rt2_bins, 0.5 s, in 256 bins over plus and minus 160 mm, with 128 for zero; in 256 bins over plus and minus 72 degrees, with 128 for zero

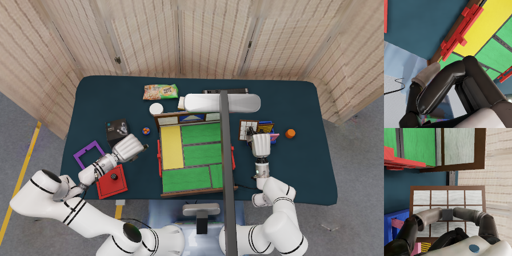R 451 -243 171, 83 27 -49, 50 3 87, 13, tips 14 97 114, 4 114 148, -8 77 94, -25 82 77, -43 75 77. L 341 246 232, -10 -36 -93, 61 -76 23, 25, tips 18 95 116, 44 117 141, 34 76 79, 51 74 70, 61 80 51. Camera 15 45 1238, 40 -2 -92, -3 -100 1

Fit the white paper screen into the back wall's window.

0 136 154 134 120 125 138 255 128 128 128 128 128 128 128 128 128 128 128 128 128 128 128 128 128 128 128 128 128 176 128 128 128 128 128 128 128 128 128 128 128 128 128 128 128
